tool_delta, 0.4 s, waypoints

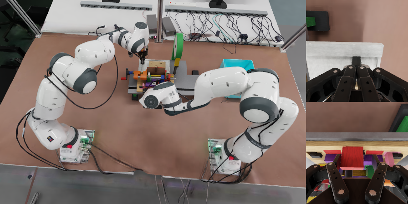R 13 940 518, 5 77 63, -100 2 5, 64. L -72 969 766, -2 100 4, 0 -4 100, 1. Camera 1113, 1 91 41, 100 -1 0

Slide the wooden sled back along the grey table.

R503528501497503499499 L529488503503501504499
